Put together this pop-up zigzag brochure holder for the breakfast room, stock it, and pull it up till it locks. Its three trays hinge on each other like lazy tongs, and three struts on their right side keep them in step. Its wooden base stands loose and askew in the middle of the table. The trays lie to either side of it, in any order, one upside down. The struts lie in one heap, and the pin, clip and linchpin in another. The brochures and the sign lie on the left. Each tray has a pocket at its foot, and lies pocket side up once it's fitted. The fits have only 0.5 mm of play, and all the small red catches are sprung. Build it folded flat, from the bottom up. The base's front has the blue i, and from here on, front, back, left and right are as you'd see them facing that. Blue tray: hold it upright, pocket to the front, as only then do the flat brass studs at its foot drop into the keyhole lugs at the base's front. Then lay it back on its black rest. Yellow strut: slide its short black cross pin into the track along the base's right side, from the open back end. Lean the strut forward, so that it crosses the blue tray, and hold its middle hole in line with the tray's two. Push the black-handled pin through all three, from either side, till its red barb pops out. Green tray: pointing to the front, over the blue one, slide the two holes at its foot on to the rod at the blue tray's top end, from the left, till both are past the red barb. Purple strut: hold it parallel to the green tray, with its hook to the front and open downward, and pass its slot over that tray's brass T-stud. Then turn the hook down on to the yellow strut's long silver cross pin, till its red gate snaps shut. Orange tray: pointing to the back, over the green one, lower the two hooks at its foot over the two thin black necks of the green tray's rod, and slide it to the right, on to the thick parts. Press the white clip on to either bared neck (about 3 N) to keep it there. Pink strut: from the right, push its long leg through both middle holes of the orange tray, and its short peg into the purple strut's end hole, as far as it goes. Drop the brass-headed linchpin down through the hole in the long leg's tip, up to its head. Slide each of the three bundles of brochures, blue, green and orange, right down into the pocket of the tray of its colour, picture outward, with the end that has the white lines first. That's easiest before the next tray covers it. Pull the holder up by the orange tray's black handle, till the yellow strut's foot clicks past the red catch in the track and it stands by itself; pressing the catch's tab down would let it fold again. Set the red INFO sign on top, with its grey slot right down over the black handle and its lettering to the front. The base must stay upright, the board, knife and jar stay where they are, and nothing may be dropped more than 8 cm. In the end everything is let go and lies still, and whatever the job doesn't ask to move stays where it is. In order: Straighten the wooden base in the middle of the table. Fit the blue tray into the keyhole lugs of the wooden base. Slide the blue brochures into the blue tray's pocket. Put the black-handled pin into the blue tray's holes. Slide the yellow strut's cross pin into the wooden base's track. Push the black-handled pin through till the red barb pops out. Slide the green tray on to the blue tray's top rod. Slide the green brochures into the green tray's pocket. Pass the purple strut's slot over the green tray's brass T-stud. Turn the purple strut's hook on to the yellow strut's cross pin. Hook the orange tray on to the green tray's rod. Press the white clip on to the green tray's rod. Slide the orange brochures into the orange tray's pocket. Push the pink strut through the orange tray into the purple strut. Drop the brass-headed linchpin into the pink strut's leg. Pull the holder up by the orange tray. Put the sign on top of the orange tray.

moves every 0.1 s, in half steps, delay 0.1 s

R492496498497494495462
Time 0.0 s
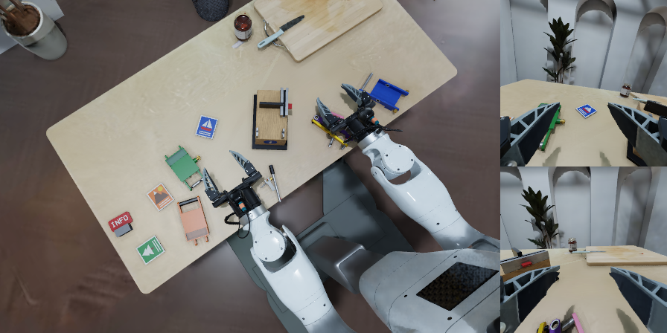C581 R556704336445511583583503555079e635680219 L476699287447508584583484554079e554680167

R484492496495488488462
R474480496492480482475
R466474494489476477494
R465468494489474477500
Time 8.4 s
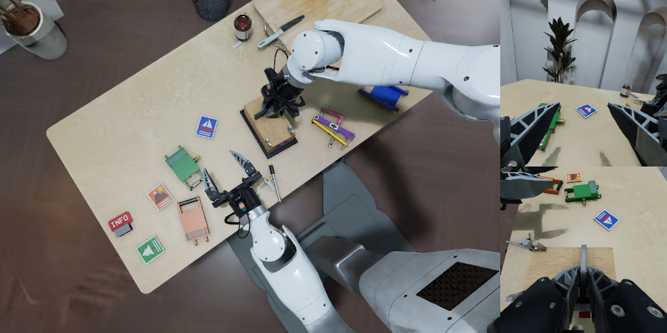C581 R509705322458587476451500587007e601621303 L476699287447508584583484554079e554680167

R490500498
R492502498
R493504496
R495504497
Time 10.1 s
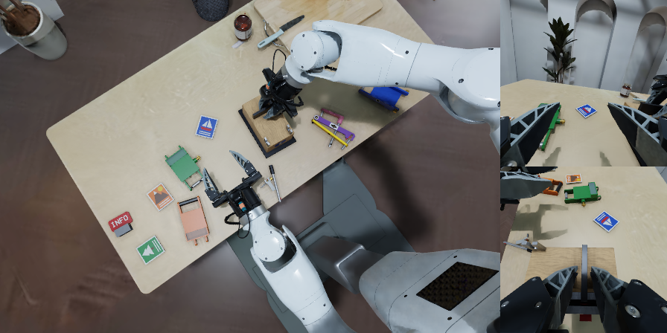C581 R508706322457587475450500587020e600622302 L476699287447508584583484554079e554680167

hold
hold
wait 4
R511478505500500500540
R522458511500500500540
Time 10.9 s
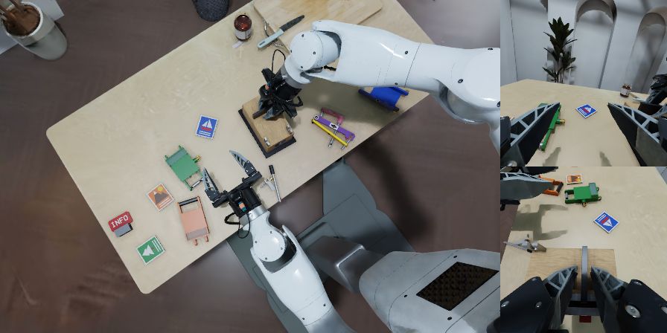C581 R509705321457587475449500586033e602621303 L476699287447508584583484554079e554680167

R543454525500510498540
R556464524499520494526
R562470523498522491514
R561476521500520492500
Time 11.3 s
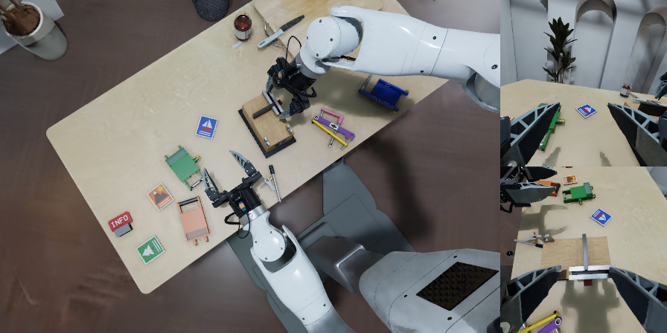C581 R519697326459589479459502591078e612615306 L476699287447508584583484554079e554680167

R566484524500522490500
R569488523498522489500
R569490523500522490500
R571492523500522490500e560500500
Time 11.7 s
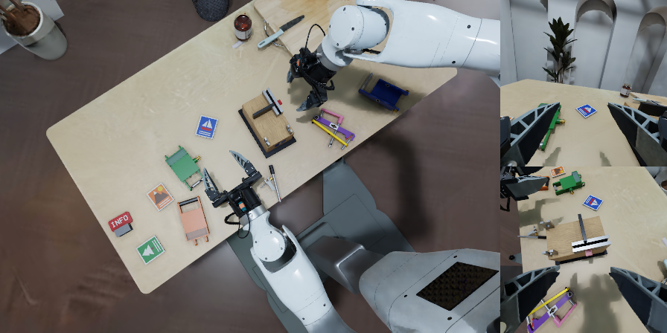C581 R532695331463592486475504597078e623612307 L476699287447508584583484554079e554680167

R571494521498522489500e556502499
R568494518498524491500
R570496519500524490500
R569494521500522490500
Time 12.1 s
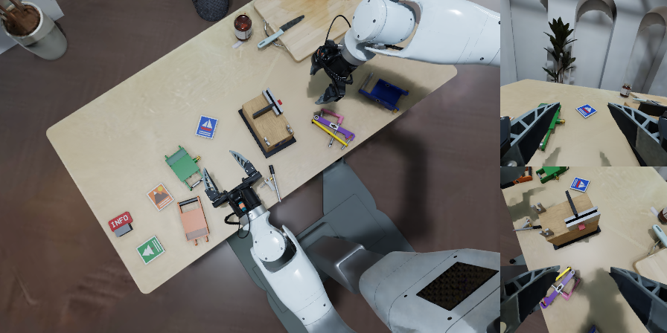C581 R547694336468594492492506599078e634612307 L476699287447508584583484554079e554680167

R569496521498522489500
R571498521500524490500
R571500519500522490500
R570500515498522491500e540484489
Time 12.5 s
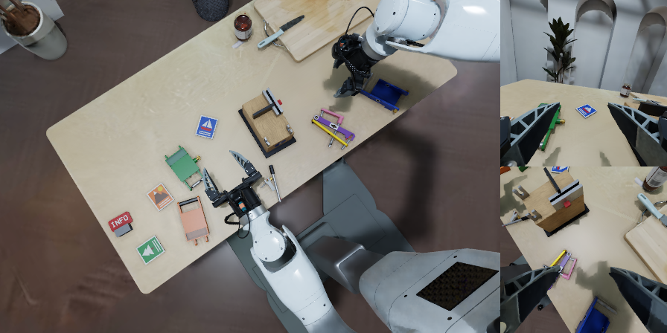C581 R561693340475597496508506600078e642610305 L476699287447508584583484554079e554680167

R572502515500524490500e538482489
R576506516501524488500
R573512512498522489500
R574516510498522489500
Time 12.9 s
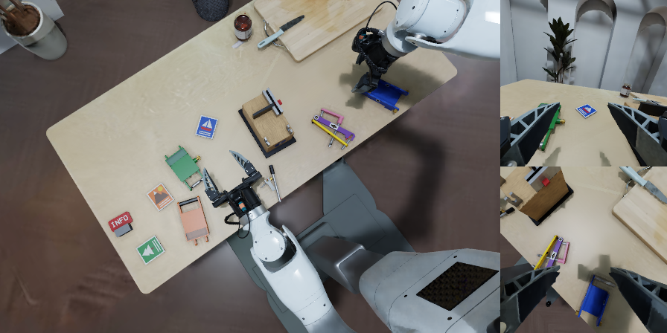C581 R575694343481598500525505597078e649608303 L476699287447508584583484554079e554680167

R576516508499522487500
R577520506501522488500
R575524504501524488500
R573526497498522489500
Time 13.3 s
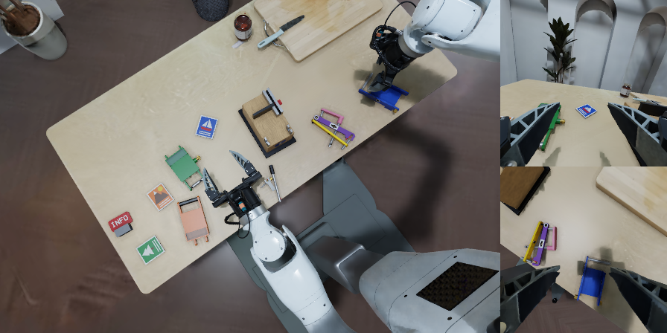C581 R589698344488599502541503591078e654604301 L476699287447508584583484554079e554680167

R546516499500512492500
R537516499499512494500
R533518498499512494500e500486498
R538520497499512494500e500484498
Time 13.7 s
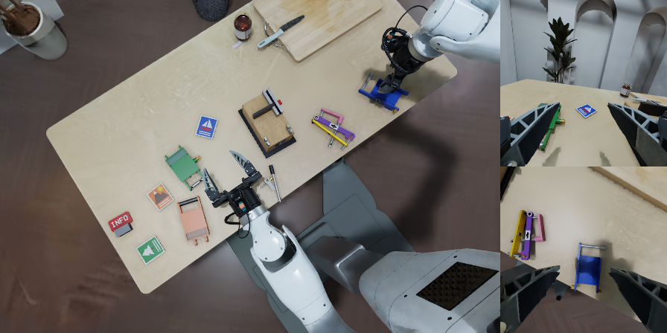C581 R598701344493600503549501587078e656602299 L476699287447508584583484554079e554680167

R531514499499508494500
R521510499499506496500
R513512499
R511518498e485484504
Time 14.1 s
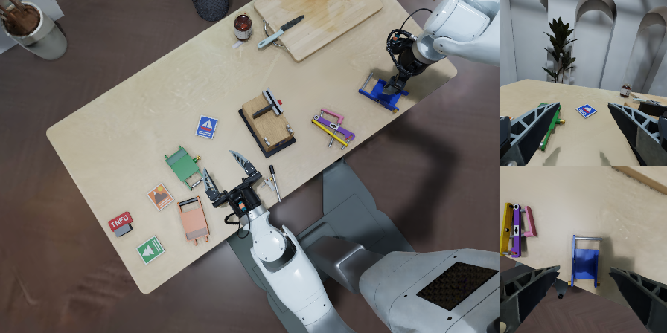C581 R601703344496600503553500585078e655600299 L476699287447508584583484554079e554680167

R511520498500504498500e478478505
R512514501
R508514500
R506514499
